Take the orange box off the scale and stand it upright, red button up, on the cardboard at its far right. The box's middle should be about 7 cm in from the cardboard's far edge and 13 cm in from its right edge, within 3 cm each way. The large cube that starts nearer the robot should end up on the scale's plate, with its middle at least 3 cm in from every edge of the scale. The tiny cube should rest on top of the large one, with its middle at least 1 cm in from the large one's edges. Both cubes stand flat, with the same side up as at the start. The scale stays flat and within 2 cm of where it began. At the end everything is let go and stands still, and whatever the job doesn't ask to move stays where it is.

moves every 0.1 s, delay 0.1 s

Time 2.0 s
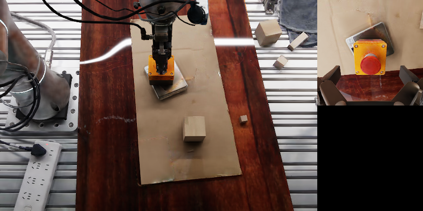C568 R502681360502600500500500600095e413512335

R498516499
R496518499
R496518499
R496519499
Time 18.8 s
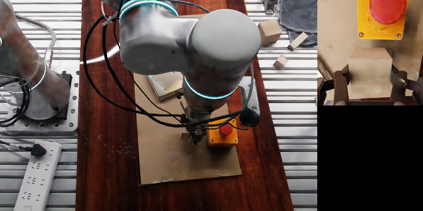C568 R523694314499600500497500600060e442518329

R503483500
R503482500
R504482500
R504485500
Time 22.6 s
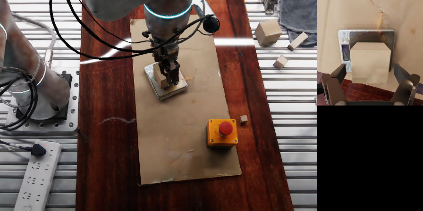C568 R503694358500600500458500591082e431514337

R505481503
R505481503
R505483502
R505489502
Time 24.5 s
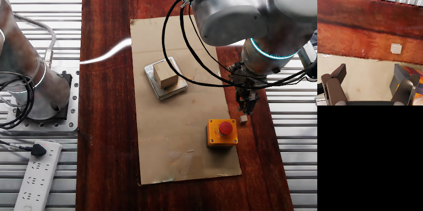C568 R559699335500600502478498598082e466530333

R519509481e515512497
R506503496
hold
hold
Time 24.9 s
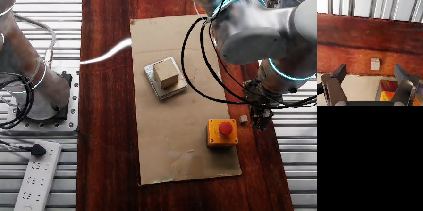C568 R567702328501600500482500598082e473535332

hold
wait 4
R498501497500500500463
R496502494500500500463
R495504492500500500465
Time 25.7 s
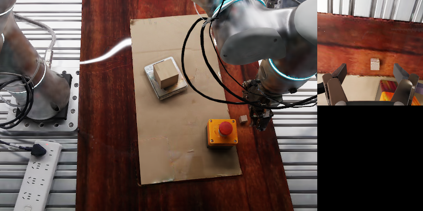C568 R567703328501600500481500598071e473536332

R494506491500500501483
R495508493
R496509495
R498509498
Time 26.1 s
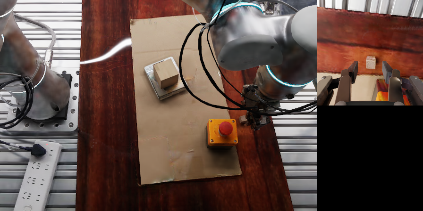C568 R565705325500600500481500598045e474536331

R498510499
R498510499
R498509499
R498506500
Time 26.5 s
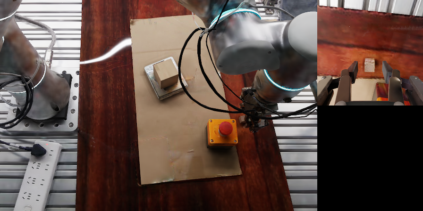C568 R565708325500600500481500598045e475538331

R499503500500501500460
R499501500500501500460
R499500500500500500460
R499499500500500500474
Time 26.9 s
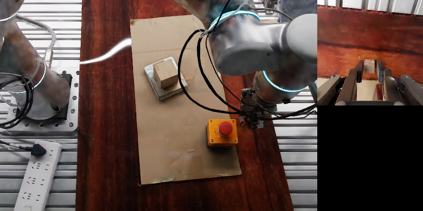C568 R565709325500600500482500598021e476538331

R499499500500500500483
R499498500500500500483
R499494500500500500483
R499491500
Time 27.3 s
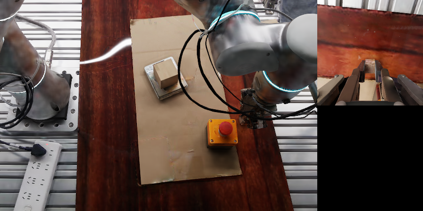C568 R565709325500600500482500598017e476538331

R501486501
R501483501
R502484501
R502490500
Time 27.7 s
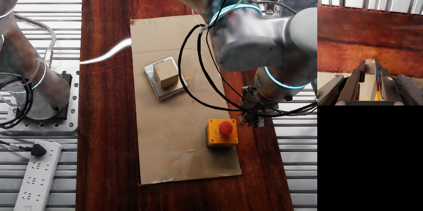C568 R564705325500600500482500598017e474536331

R502495500
R501497500
R501498501
R501498501
R501498501
R501498501
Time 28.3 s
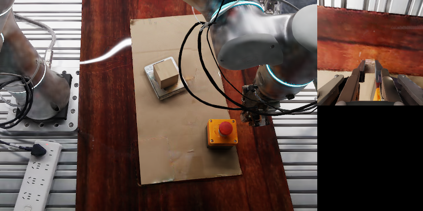C568 R564703325500600500482500598017e472535331

hold
hold
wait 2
R495496507e495495502
R481484525501499500490e480484505
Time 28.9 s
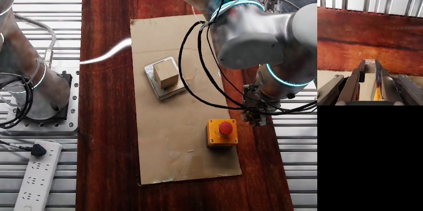C568 R564702325500600500482500598017e471534331

R459471548503498500490e459470509
R436461566503496500490e438460512
R416459568502494500490e422458512
R402464560500493501490e412462509
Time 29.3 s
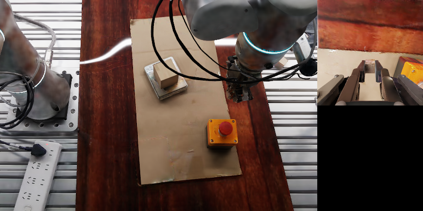C568 R549691343501600503481497598017e455524333

R397474542498494501490e411470505
R404485525497494501490e417480501
R421493510496495501490e432489499
R449498501497497500490e456495499
